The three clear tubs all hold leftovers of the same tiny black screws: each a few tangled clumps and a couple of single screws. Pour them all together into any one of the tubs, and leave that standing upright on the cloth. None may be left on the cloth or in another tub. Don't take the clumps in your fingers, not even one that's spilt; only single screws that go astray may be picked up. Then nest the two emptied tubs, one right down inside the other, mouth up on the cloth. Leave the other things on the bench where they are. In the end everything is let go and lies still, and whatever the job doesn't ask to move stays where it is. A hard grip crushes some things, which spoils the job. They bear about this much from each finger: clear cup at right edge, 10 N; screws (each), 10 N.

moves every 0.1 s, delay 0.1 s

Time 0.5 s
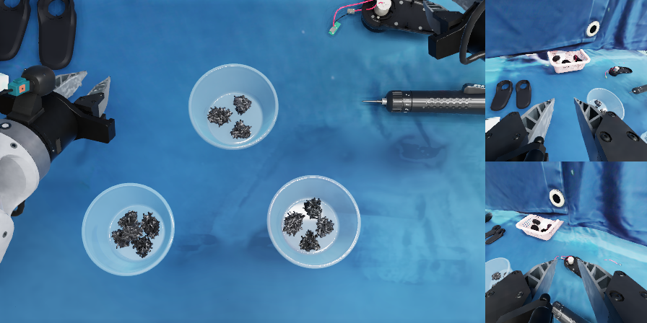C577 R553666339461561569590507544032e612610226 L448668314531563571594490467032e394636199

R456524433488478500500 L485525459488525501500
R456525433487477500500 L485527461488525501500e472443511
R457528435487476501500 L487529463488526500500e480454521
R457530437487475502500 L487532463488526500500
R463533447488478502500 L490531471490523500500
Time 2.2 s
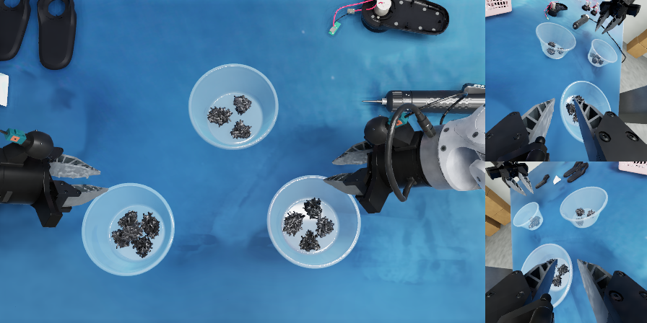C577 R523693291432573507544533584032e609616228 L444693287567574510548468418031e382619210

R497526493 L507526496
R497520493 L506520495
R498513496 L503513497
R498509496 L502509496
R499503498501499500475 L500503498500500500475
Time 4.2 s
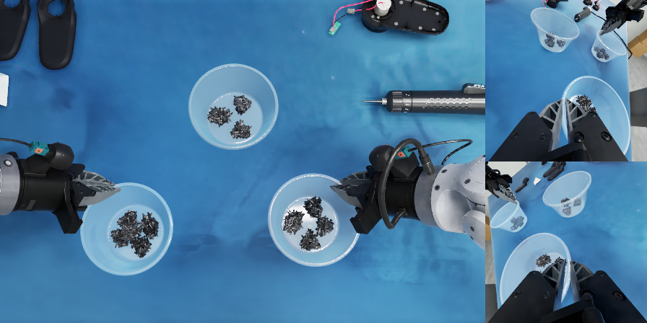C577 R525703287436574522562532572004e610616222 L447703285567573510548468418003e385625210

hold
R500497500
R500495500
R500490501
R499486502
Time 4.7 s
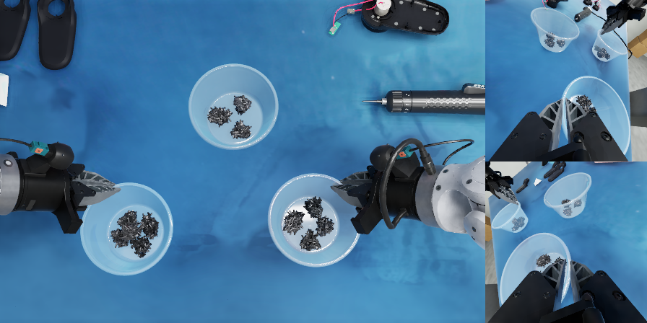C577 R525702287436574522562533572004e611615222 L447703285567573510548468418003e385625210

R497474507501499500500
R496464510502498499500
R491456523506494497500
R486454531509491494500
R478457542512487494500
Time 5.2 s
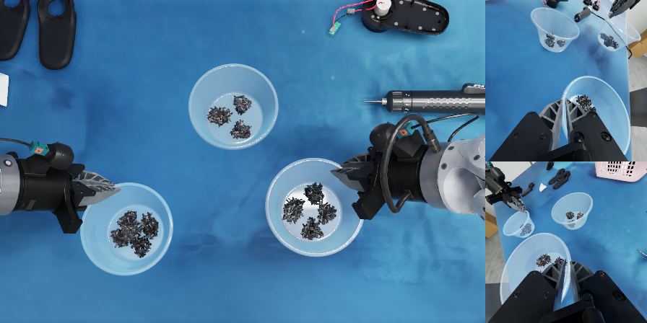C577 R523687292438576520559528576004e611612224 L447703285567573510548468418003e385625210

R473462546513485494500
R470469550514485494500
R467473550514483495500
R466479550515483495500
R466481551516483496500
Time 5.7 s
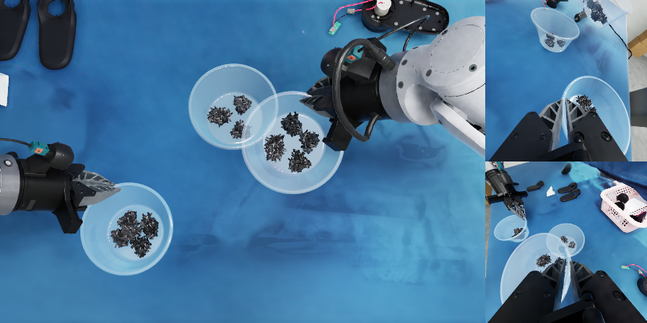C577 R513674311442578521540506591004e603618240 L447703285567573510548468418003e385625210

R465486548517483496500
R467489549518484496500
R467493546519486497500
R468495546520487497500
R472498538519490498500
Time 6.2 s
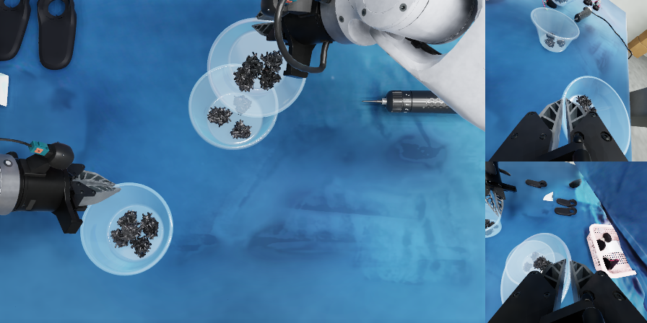C577 R496669337440574530510470595004e588618260 L447703285567573510548468418003e385625210

R477499532517494498500
R485501519512497499500
R490501511508498500500
R495501504504499500500
R498502501
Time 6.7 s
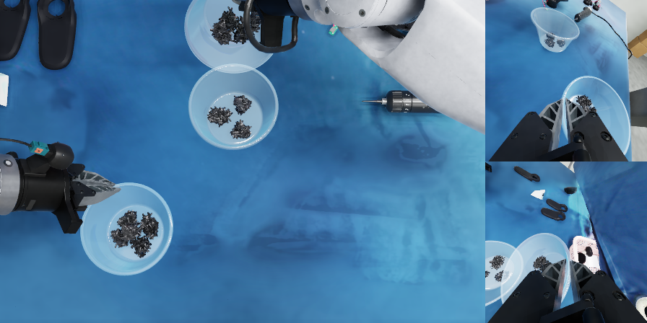C577 R487669348438567541503449586004e580619265 L447703285567573510548468418003e385625210

hold
hold
R499499498502500499500
R499498496505500499500
R499497490510500499500
R501497485515500499500
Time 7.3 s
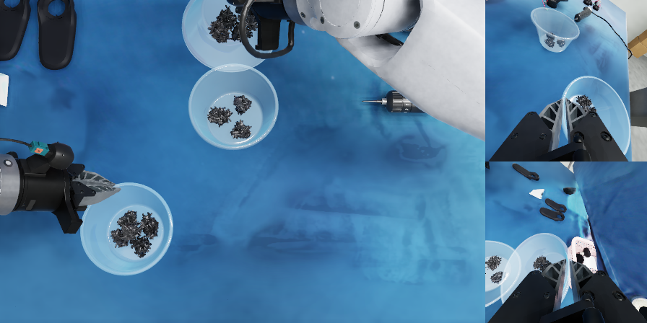C577 R487668348438564546502443582004e582620264 L447703285567573510548468418003e385625210

R501498477519500498500
R501499473521501497500
R500501470522500498500
R499502469522499499500
R500505468521500498500
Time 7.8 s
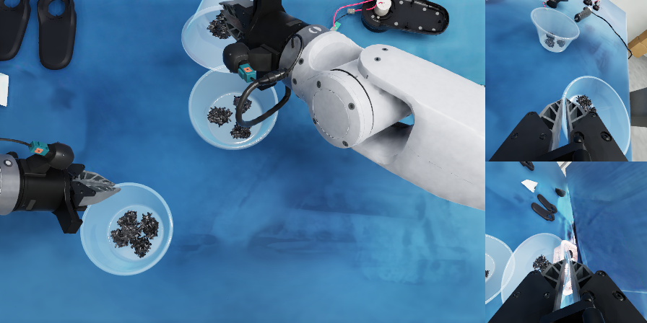C577 R487665338440542568502416554004e590624254 L447703285567573510548468418003e385625210

R499506468521500498500
R498507468522499498500
R499508469522499498500
R499510469521500499500
R499511470521500499500
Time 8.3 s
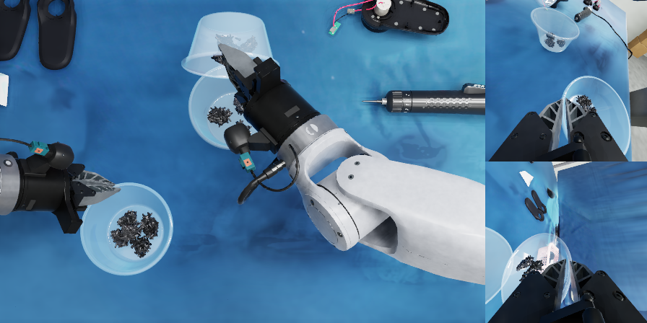C577 R487664324440511579500401514004e593630245 L447703285567573510548468418003e385625210

R498513473519500498500
R498512478516500498500
R498509485511500499500
R498507490506500500500
R499504496
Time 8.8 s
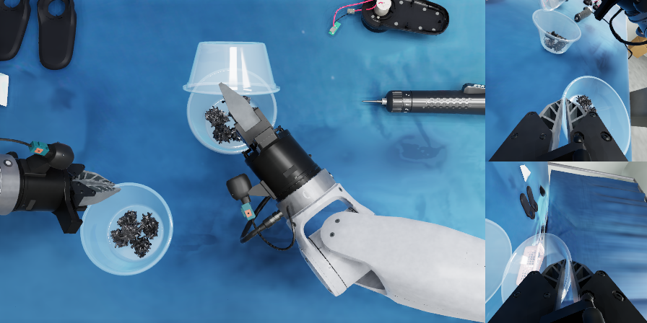C577 R486668313440488579500401484004e590636240 L447703285567573510548468418003e385625210

R499503499
hold
hold
hold
L500499500500500500505
L500500500500500500505
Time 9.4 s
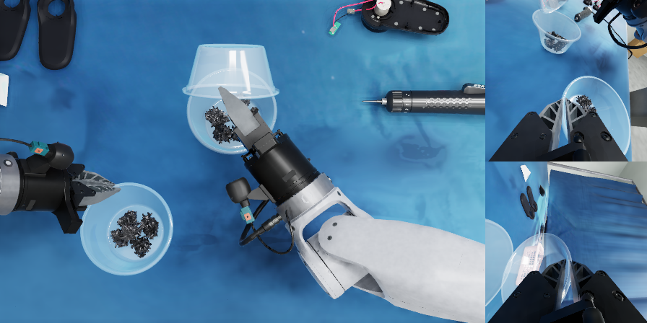C577 R486669313440487579500401483004e589637240 L447703285567573510548468418004e385625210

hold
hold
hold
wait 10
L500500500500500500514
L500500500500500500514
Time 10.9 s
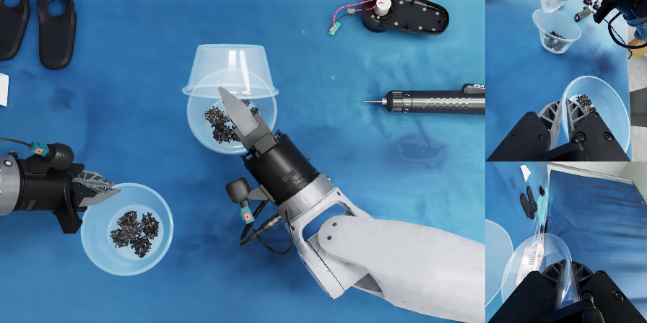C577 R486669313440487579500401483004e589637240 L447703285567574510548468418008e385625210

L500500500500500500508
hold
L500500500500500500486
L500499500500500500486
L500499500500500500494
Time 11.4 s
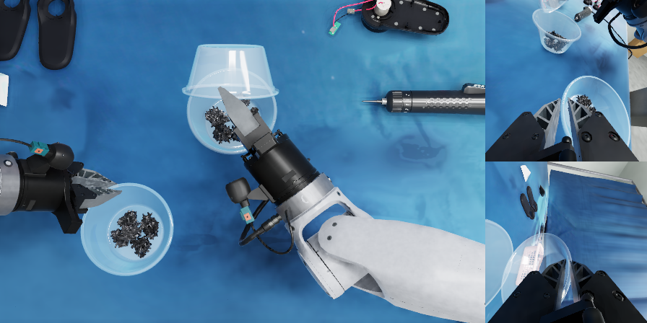C577 R486669313440487579500401483004e589637240 L447703285567574510548468418007e385625210

hold
hold
hold
R501498503497500500500
R502496506494500500500
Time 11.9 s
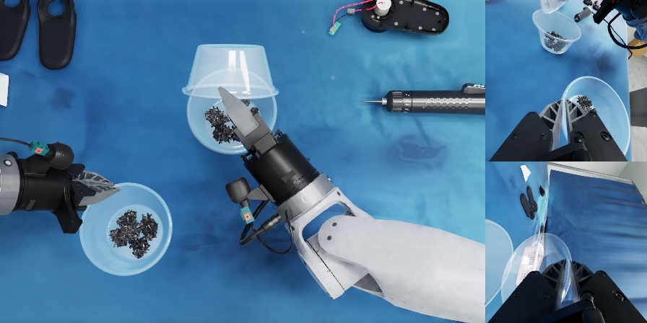C577 R486669313440487579500401484004e590637240 L447703285567574510548468418003e385625210

R505490513487500501500
R508487518480500501500
R512482520475500502500 L500498500
R514482519471500502500 L500496500
R516484514470500502500 L500491501
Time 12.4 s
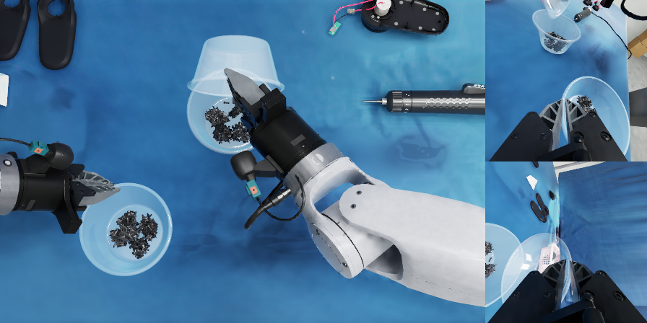C577 R489667319440517578500402521004e596628242 L447702285567574510548468418003e385624210

R518486510469500502500 L500487501
R520492502468501502500 L502476505
R521494498469501502500 L504467509501501500500
R521502490468500502500 L511458521506503502500
R523507488468501502500 L516455529509505504500
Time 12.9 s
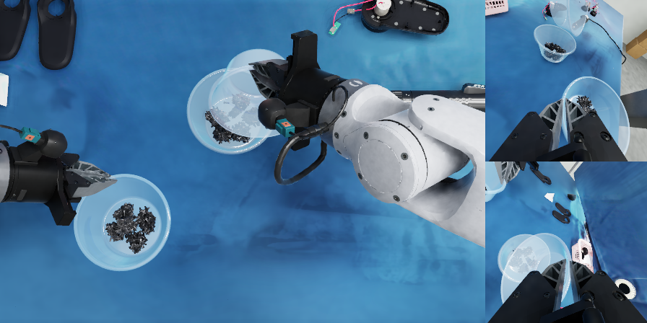C577 R497667318439558554502433574004e602617244 L448691288567574510548468418003e384621212

R524514482468501502500 L522458538512507505500
R524519477468502502500 L527464543514508505500
R524526472467502502500 L532471546515509505500
R524530469467503502500 L533475547515510505500
R522537467467503502500 L534481548515509504500
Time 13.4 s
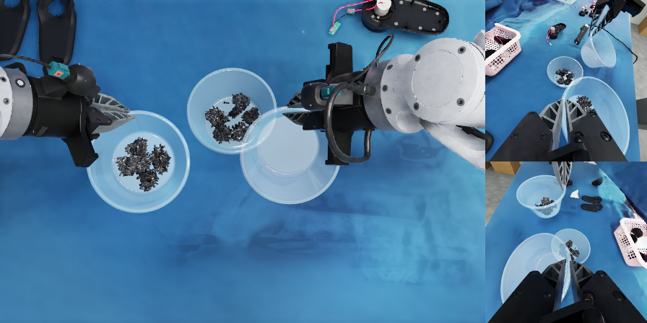C577 R508677305437577513504487599004e603614244 L458675307560578518539492408003e388624225

R519543464468503503500 L535484549516509504500
R514542470475502502500 L535489548517509504500
R510538476481501502500 L535491547518509504500
R504528485490501501500 L534495546519508504500
R502522492497501500500 L535496545519507503500
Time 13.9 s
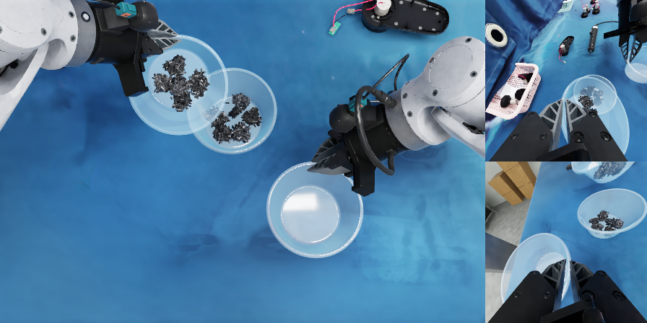C577 R516694292436574482507530595004e600618245 L472670330556576531526520405003e398628243

R500515496 L530499537518505503500
R501513497 L525501530517504503500
R500508498499500500513 L517502518512502502500
R500505499499500500513 L511502510507501501500
R500502500500500501509 L506501504503501500500
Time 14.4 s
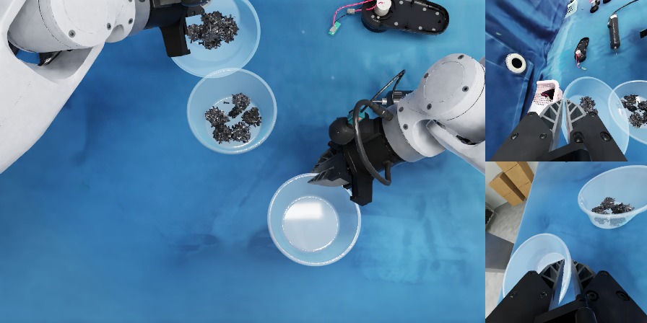C577 R517702289436574480508532594012e599621245 L484669348555567550516550415003e408631251

L503502501
hold
hold
hold
hold
hold
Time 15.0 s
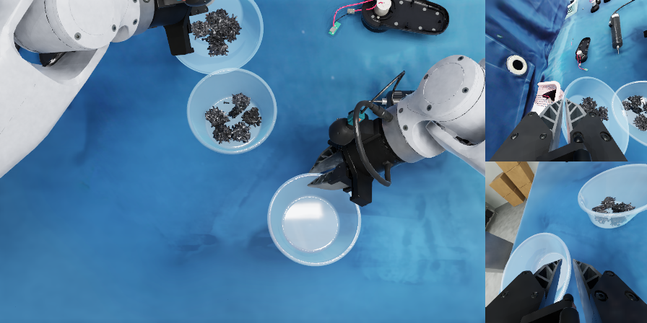C577 R517703289435574480508532594017e599621245 L485669349555567550516551415003e408631251

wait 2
R500497501 L500499498503500501500
R500495501 L500498496505500501500
R500487504 L501497488510500502500
R500480507 L501496483515500503500
R509463514501500500540 L503497473518500503500
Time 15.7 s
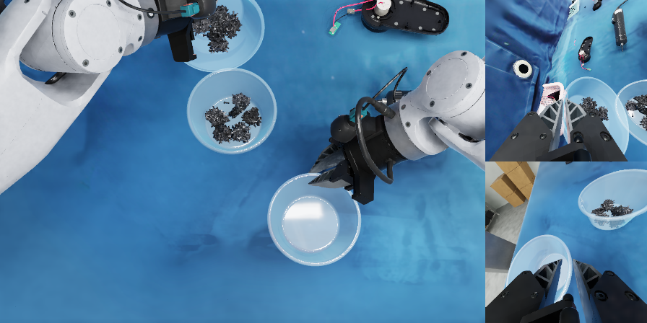C577 R517700290435573480508533594017e600620245 L486667347553561558515561422003e406633246

R517450519501500499540 L503498468521500504500
R542453521501500499540 L504501466522501504500
R561463518501500500533 L505503467521501504500
R568479515501502499521 L505504468521501504500
R561487511502502499508 L505505468521500504500
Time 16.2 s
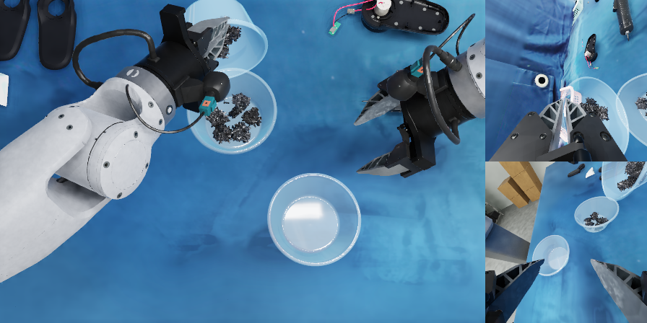C577 R534680297435573478506534594078e605611243 L488664334549536579509588454003e399636231

R542494506 L504508468521500504500
R527496505 L505508468521501504500
R511498502 L503510469521500504500
R505499502 L503512470521500504500
L504513473518500503500
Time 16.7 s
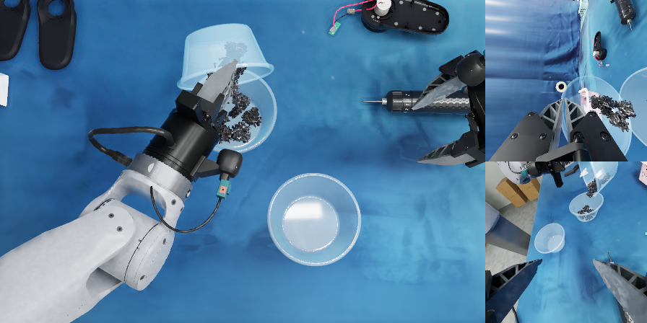C577 R549677300435573480508532594082e607607241 L490664321548507588502600490003e398639221

Re500493503 L503512478516500503500
Re500493503 L502509486511500502500
L501508491506500502500
L500504496
R499502499 L499503499
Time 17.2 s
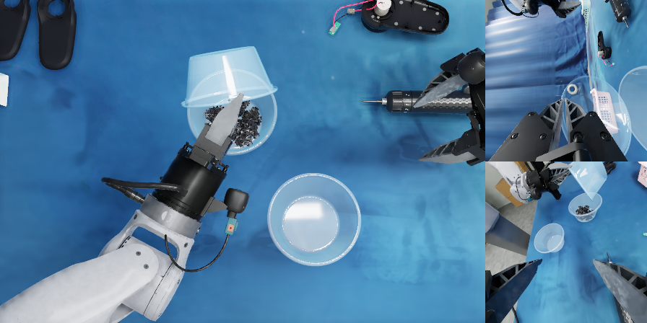C577 R550677300435573480507532595082e607606241 L492668312548487587497599516003e402644216

hold
hold
hold
hold
hold
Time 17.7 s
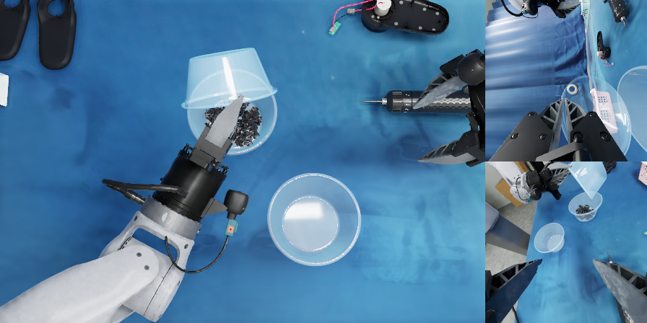C577 R550677300435574480508532594082e607605241 L492669311548487587497599517003e402644216

L500498504496499499500
L501496507493499499500
L504489515486500498500
L505486522480500497500
L508480523475500495500
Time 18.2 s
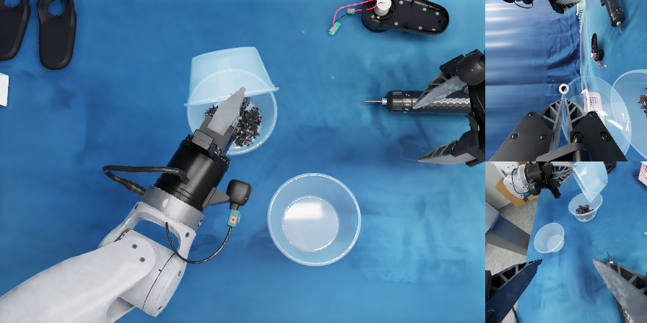C577 R550677300435574480508532594082e607605241 L493669315547502588499600499003e401643218

L511482522470500494500
L514482517469500493500
L516484512468500493500
L519491503467500493500
L520493499468500493500
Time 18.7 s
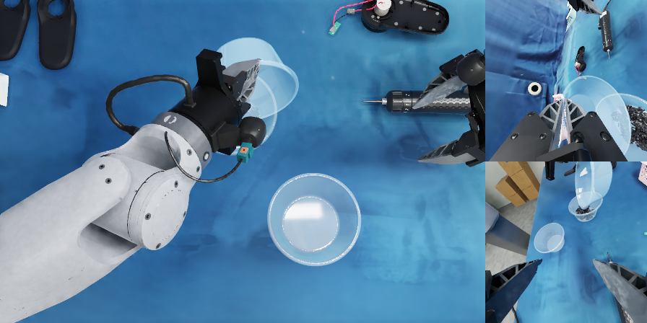C577 R550677300435574480508532594082e607605241 L498667322550546573510581442003e403640230

L520501490467500494500
L520505485466500494500
L521510477465500494500
L520514473466500494500
L519518466466500494500
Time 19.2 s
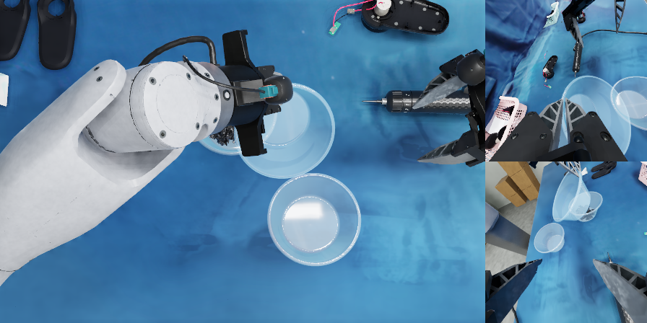C577 R550677300435574480508532594082e607605241 L509671312558575533517528406003e413641244

L518522461465499494500
L515521462469500495500
L512521464473500496500
L507515473482500497500
L505511481488500498500
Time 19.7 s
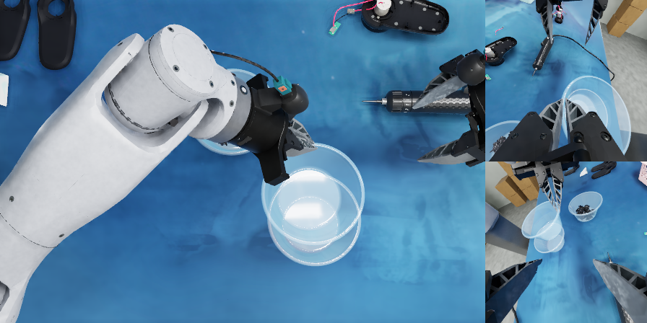C577 R550677300435574480508532594082e607605241 L516681294566575492517475405003e420644246

L503505491494500499500
L501501497
hold
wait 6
L501505499501500501500
L502511498502500501500
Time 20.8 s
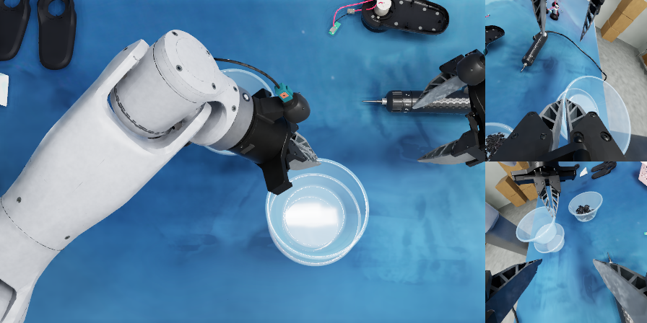C577 R550677300435574480508532594082e607605241 L517683291567573486517467407003e421645245

L502522497502501501500
L502530497502501501500
L501528499
L501522498
L501514500500500500513
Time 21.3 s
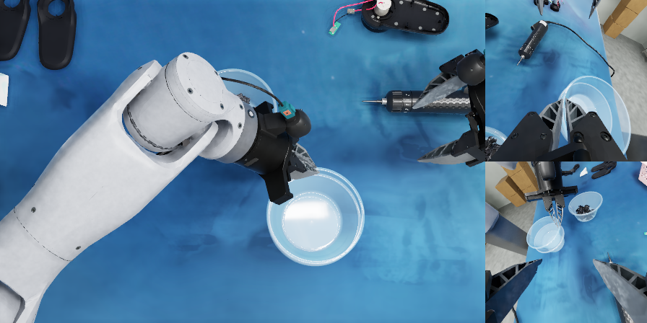C577 R550677300435574480508532594082e607605241 L518694290565575488517470406003e423647242

L501509500500500501513
L501504501500500500509
hold
hold
hold
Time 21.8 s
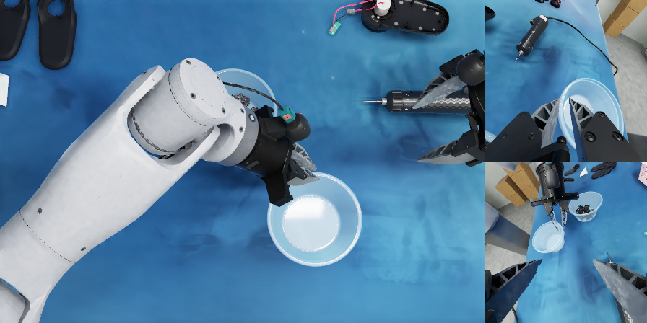C577 R550677300435574480508532594082e607605241 L518697290565575488517470406016e423648242

hold
L500498501
L500496502
L499488504
L499481507
L490466514501500500540
L483455518501500501540
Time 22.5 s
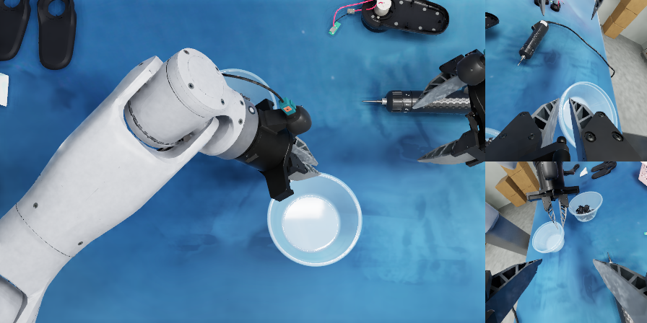C577 R550677300435574480508532594082e607605241 L518692291566574487516469406022e422646243

L460457521502499501540
L443465518502500500533
L428479516501499501521
L426485513501499501508
L433491510e457467487
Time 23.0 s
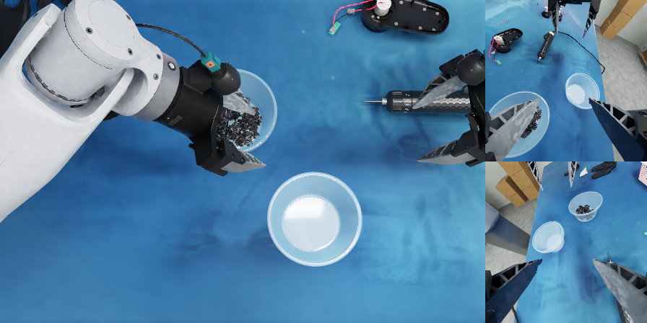C577 R550677300435574480508532594082e607605241 L498675297566574487515469406081e408636245

L441493509e464468489
L457498506
L472499504
L488499501
L495499502
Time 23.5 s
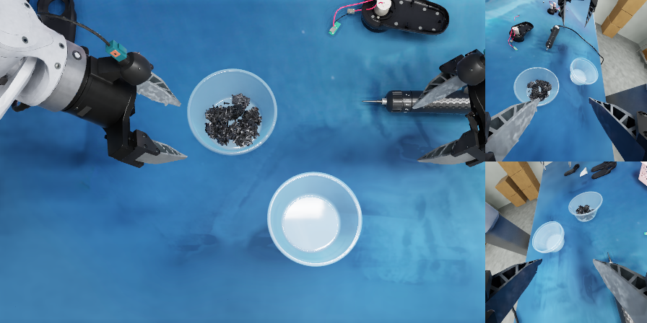C577 R550677300435574480508532594082e607605241 L473672299565575487517470406081e394625240

hold
hold
hold
hold
hold
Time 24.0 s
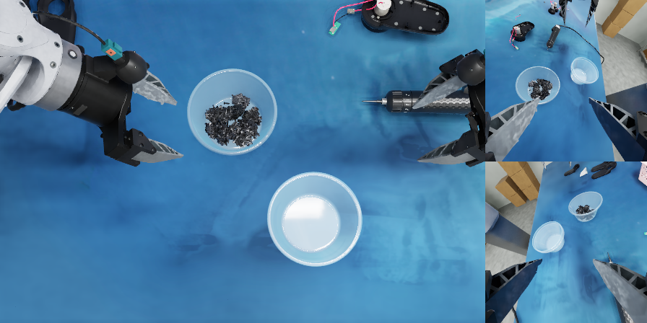C577 R550677300435574480508532594082e607605241 L472672299565575488517470406081e394624240

hold
hold
hold
hold
hold
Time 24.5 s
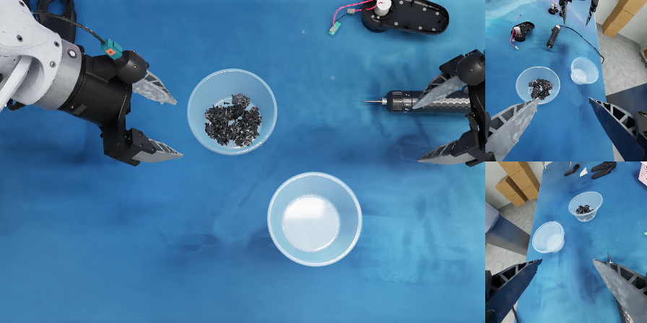C577 R550677300435574480508532594082e607605241 L472672299565575488517470406081e394624240

hold
hold
hold
hold
hold
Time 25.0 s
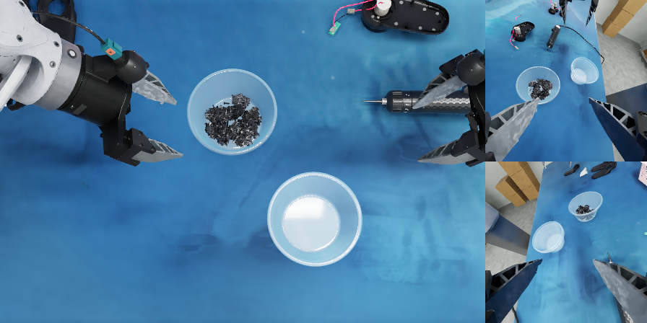C577 R550677300435574480508532594082e607605241 L472672299565575488517470406081e394624240

done
